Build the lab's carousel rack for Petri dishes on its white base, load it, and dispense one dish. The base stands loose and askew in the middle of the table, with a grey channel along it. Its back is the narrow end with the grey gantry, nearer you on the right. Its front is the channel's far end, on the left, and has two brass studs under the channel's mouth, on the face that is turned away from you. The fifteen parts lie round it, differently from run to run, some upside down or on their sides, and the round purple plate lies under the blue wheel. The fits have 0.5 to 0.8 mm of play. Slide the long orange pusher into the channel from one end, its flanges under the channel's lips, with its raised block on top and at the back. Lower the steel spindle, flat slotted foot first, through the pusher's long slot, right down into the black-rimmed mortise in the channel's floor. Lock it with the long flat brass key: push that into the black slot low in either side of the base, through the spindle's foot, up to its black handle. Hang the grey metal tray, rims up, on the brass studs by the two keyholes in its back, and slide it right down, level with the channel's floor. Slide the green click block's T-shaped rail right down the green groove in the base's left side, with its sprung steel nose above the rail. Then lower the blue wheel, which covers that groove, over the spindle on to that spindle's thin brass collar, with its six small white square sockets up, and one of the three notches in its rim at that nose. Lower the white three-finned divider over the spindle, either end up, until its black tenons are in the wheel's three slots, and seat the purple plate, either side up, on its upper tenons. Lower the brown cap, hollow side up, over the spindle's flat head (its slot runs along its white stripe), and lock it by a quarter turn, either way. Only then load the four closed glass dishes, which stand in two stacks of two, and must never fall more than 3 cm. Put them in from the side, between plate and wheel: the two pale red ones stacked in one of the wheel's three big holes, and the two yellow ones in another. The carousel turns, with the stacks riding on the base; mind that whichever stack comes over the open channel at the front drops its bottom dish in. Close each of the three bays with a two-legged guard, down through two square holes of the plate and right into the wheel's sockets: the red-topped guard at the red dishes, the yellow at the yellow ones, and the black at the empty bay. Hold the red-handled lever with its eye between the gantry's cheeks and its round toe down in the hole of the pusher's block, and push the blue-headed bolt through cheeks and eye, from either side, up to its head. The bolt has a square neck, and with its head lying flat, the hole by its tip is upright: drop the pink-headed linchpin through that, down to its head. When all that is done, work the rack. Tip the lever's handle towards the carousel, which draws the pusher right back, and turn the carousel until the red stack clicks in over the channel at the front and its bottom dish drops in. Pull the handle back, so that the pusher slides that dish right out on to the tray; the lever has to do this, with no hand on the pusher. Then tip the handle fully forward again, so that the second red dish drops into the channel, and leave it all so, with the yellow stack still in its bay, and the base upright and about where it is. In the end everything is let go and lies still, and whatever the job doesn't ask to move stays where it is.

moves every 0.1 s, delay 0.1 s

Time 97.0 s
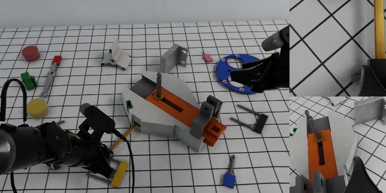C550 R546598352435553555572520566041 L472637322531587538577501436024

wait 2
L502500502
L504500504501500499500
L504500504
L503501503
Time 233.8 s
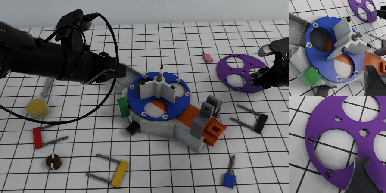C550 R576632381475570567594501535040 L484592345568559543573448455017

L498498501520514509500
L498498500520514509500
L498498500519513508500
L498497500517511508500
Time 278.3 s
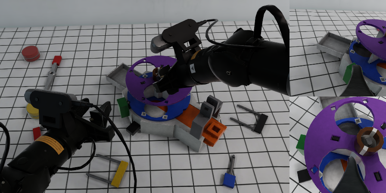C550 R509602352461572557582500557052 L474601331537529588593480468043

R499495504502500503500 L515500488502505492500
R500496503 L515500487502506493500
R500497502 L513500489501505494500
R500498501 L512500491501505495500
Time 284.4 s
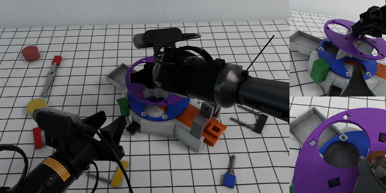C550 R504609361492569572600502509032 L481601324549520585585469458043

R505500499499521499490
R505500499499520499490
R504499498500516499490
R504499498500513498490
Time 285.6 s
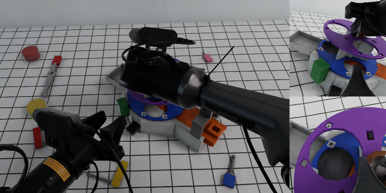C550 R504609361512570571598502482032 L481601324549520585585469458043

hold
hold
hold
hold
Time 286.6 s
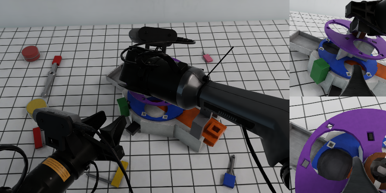C550 R505608361512569571598501482042 L481601324549520585585469458043

hold
R499493492 L497501505500497498500
R498485484 L493501510499493495500
R499475476501499501500 L490499511499488490500
R501466471502498502500 L487497510499485486500
R502473479502498502500 L490496506500488488500
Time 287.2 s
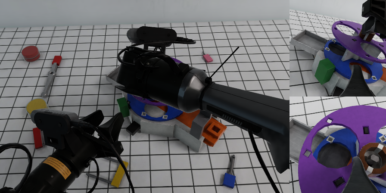C550 R504603355511569571599501483042 L479601326542517589586462467043

R510473481504497503500 L487499503499488490508
R517473481505496504500 L485503501499488491508
R519471481506495505500 L484505501498487491505
R518470479507492507500 L478510503498485494507
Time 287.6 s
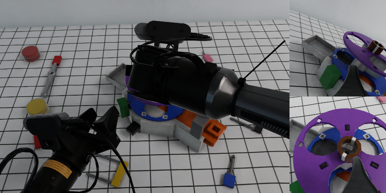C550 R510594349509567574599503485042 L475601327532513594585453478051

R520473477507491507500 L474514505498484497507
R520477476507491507500 L473516505498484500500
R522483474506491506500 L472518506497485503506
R523488472506490506500 L470520507496485506505
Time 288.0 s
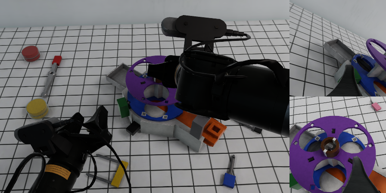C550 R519586341499562579599510493042 L467605329515515598586450494059

R523492472506490505500 L471521508496486508500
R522497471506488504500 L471521509495486509505
R522501469506487504500 L471520510496486510505
R521504469505487503500 L473518511496487510500
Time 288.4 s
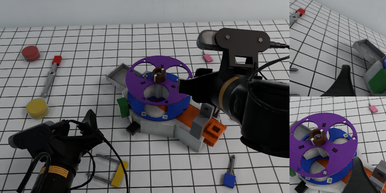C550 R527585333490558581599513503042 L459612331502522598590457508064

R519510468505487502500 L472518511495488511505
R517515468504485501500 L472518512494488511505
R515516470504486500500 L474518511494489511500
R505516477501486502500 L471522512492487512500
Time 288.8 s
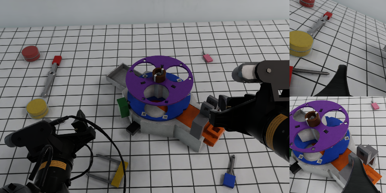C550 R537589322477553581597513519042 L449619334484527595592469524070

R497515484499488504500 L468525513491486513500
R492510491498491505500 L475519510492489510500
R496508490498493505500 L474519511492489509500
R500507489499494504500 L473519514491488509500
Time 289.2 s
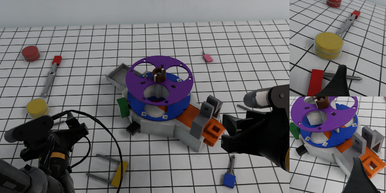C550 R536593318468553578595516528042 L441624338470531590591482537070

R501507489499495503500 L475518513492489508500
R500505493499497502500 L478516512492491507500
R499502496 L482515511493493505500
L484513512494494504500
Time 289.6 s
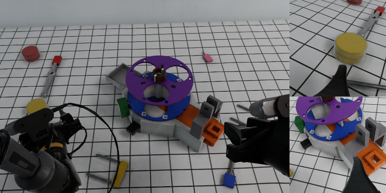C550 R537595315464553576593518531042 L433630342457536583587493548070

L486511510495495504500
L489509508496496503500
L492507506497498502500
L494507506
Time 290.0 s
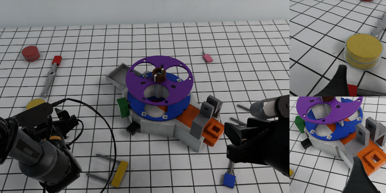C550 R537595315463553576593519532042 L429633345452537579585498552070

L495506506
L496506507498499500500
L497505508
L498504507
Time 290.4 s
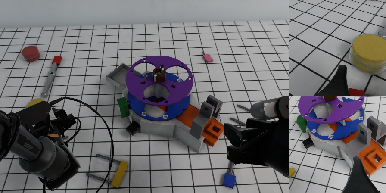C550 R536595315462553576593519532042 L427634347450538578584499554070

L498503504
L500502503
L502502502
L502502502
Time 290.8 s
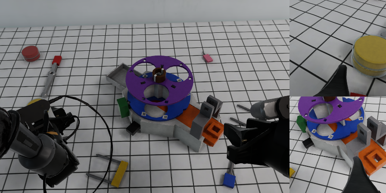C550 R537595315462553576593519532042 L426635348450538578584499554070

L502502501
L502501501
L502501501
hold
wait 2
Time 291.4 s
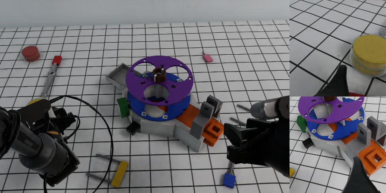C550 R537595315462553576593519532042 L426635348450539578584499554070

hold
L496503509
L493506515
L491507517
L492507515
L493505512
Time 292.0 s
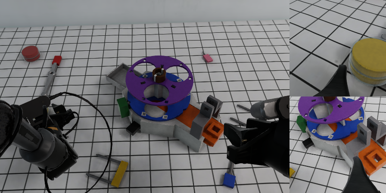C550 R537595315462553576593519532042 L424637352451539578584499554070

L494504510
L494504509
L495503507
L495503507
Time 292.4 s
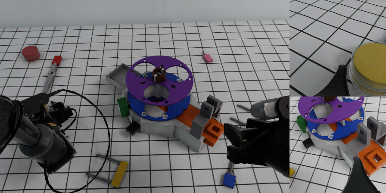C550 R537595315462553576593519532042 L422639356451539578584499554070

L495502506501500501500
L495503507
L497501505
L498499503
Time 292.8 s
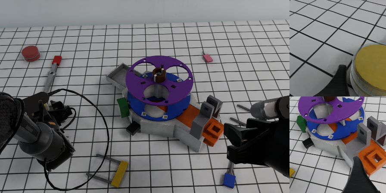C550 R537595315462553576593519532042 L421640358451539578585500553070

L498497501
L498498501
L498498501
L498497500
L499497500
L499498500501500500460
L499498500501500500460
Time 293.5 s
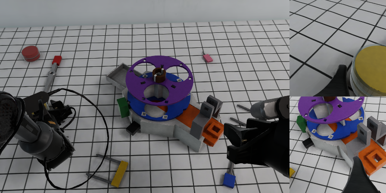C550 R537595315462553576593519532042 L421640358451539578585500553057

L499498500500500500460
L500499500500500500460
L500499500500500500460
L500499500500500500460
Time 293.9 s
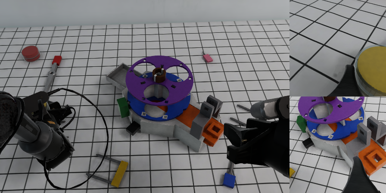C550 R537595315462553576593519532042 L421640358451539578585500553056

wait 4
L501488499
L502477498
L514470490500503500490
L525469482500506500490
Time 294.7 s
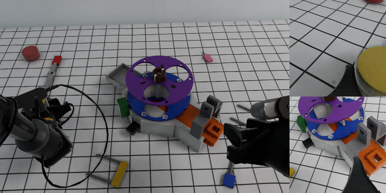C550 R537595315462553576593519532042 L421634358451538579585499553056

L535476476500510500490
L538482474500511500490
L531489478500509499490
L531491478501510499490
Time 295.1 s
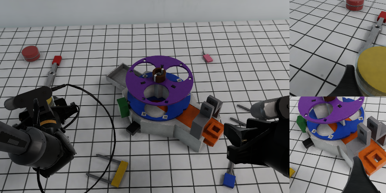C550 R537595315462553576593519532042 L431627352459538583590499544056

L532491476501510499490
L530491478502510499490
L532490479502511500490
L533490479502511500490
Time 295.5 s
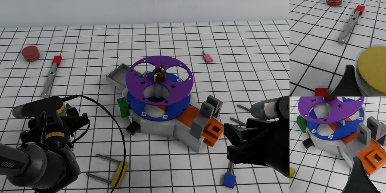C550 R537595315462553576593519532042 L442624344471538588595499532056

L531491481502510500490
L533492482502510500490
L536493483501511500490
L533494486501510500490
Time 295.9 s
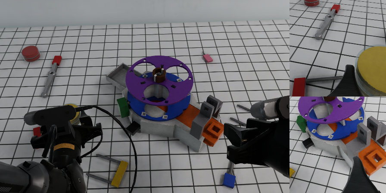C550 R537595315462553576593519532042 L453622339481537591598498521056

L535496487501510501490
L538498487500510501490
L535499488500509501490
L537498490500509501490
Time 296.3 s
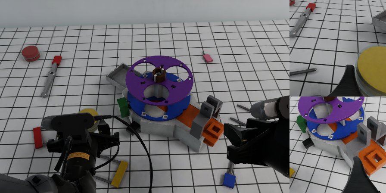C550 R537595315462553576593519532042 L466621334493538592600498508056

L541498491500510501490
L538499492500509501490
L540502491500509501490
L542504489499509501490
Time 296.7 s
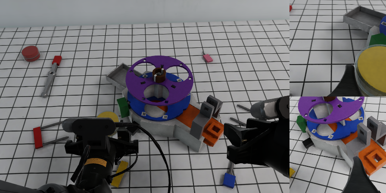C550 R537595315462553576593519532042 L477620332502537593600499498056

L538504490499508501490
L535503492499507501490
L531504494499506501490
L528504495499506501490
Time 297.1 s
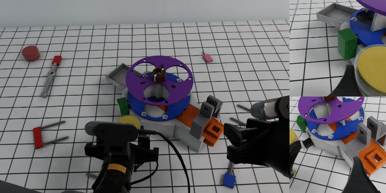C550 R537595315462553576593519532042 L488621329510538592599499490056

L524504496499505501490
L520504496499504500490
L514503497
L511503500
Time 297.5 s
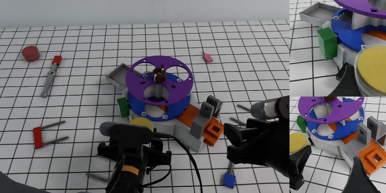C550 R537595315462553576593519532042 L494621329514538591599500485056

L510503503499502500490
L511503504
L511503505
L512502506500503501490
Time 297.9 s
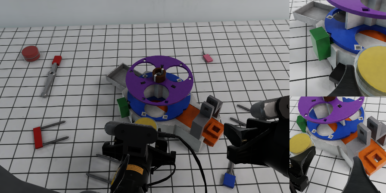C550 R537595315462553576593519532042 L497622329515539591599499484056

L510502505
L507502503
L505501502
L504501502
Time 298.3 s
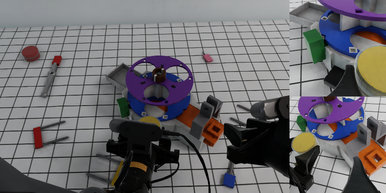C550 R537595315462553576593519532042 L498622330516539591599500483056

L504501502
L504501501
L504501501
L502501500
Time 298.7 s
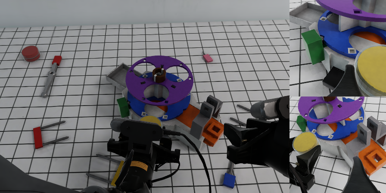C550 R537595315462553576593519532042 L499622331516539591598500482056

hold
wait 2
L502500508
L504500516
L506500525
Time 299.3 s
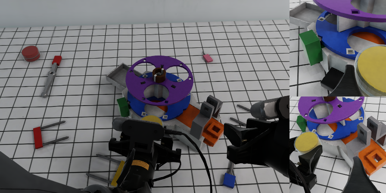C550 R537595315462553576593519532042 L499623333517539591598500482056

L506500527
L505500520
L504501517
L503501516
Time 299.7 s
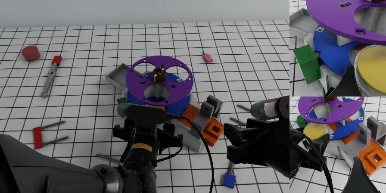C550 R537595315462553576593519532042 L501623341516539591598500482056

L504500516
L503499514
L502499511
L502500509
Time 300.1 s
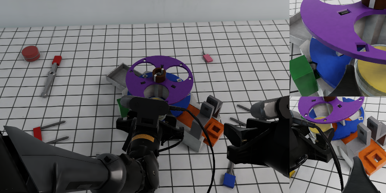C550 R537595315462553576593519532042 L502623345517539590598500482056

L502500509
L502499509
L502499509
L502499507
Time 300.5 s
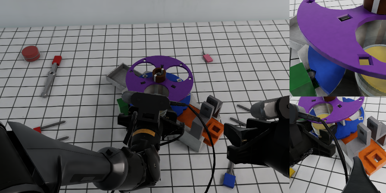C550 R537595315462553576593519532042 L502623348517539590598500482056

L501499504
L500499502
hold
hold
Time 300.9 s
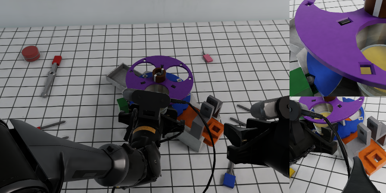C550 R537595315462553576593519532042 L502623349517540590598500482056

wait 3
L500498501
hold
hold
L500500500
L500502500
L499503500
L499504500
L499504500
L498503500
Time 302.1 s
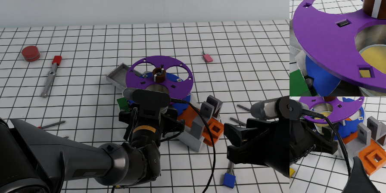C550 R537595315462553576593519532042 L503624349518539590598500481056

L498502500
L498502500
L498502500
L498501500
hold
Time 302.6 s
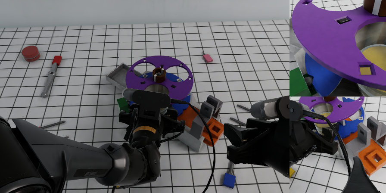C550 R537595315462553576593519532042 L503624349517540590598500481056

hold
hold
hold
hold
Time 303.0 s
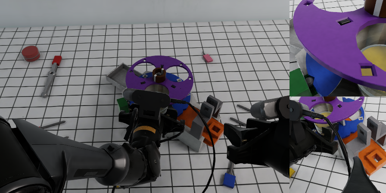C550 R537595315462553576593519532042 L503624349517539590598500481056

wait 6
R504503504498501497500 L500501500500500500514
R509506507496502494500 L500500500500500500512
R511508508493501491500 L498499488500500500510
R510509508491500490500 L496499474
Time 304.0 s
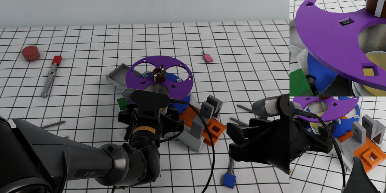C550 R539596316466557575594517530042 L502624349516538591598501482066

R506508505489498491500 L493499463
R504507503489496492500 L494497457
R499504502489494495500 L494499457496503500500
R495502501490492497500 L494502459494507502500
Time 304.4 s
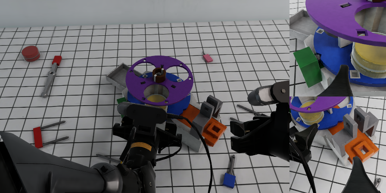C550 R541597317469568567594514530042 L500623337517539591598501481066

R490498502491490500500 L494507469490512504500
R487494503493489501500 L495513477487516507500
R484489505495488503500 L496517482485519509500
R482485507497487505500 L493518485485520511500
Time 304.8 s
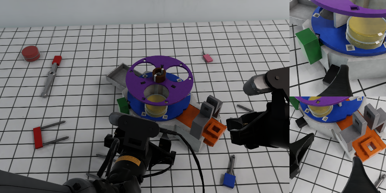C550 R538596318462572559591518537042 L498624330525547585595502470066

R482481511499486506500 L490519484485520512505
R481478514501485507500 L487519482485520513505
R481475519504485507500 L484519481484520514505
R482473523506484508500 L481518481484520514500
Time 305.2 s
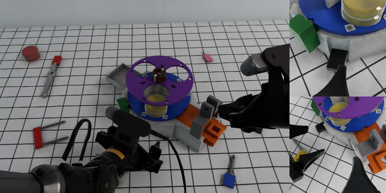C550 R532588323448568551583525550042 L493628326535564568586507450072

R486475529507484507500 L479516480483520514500
R489477534508483506500 L479513481484519514500
R494492537507483503500 L484508483485518512505
R497505539505482500500 L488504485487517511505
